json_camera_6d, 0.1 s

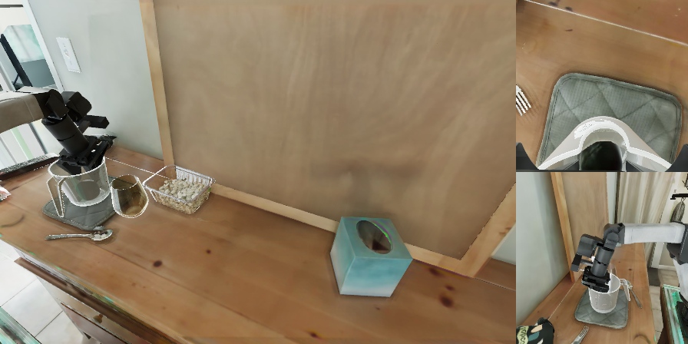R -510 18 743, 0 61 79, 99 12 -9, 52. Camera 531, 4 -82 -56
{"arm": {"position": [-0.510, 0.018, 0.743], "rotation": [0.147, -0.783, 0.605, 0.989, 0.117, -0.090], "gripper": 0.052}}

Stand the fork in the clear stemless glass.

{"arm": {"position": [-0.511, 0.017, 0.742], "rotation": [0.148, -0.784, 0.603, 0.989, 0.119, -0.089], "gripper": 0.053}}
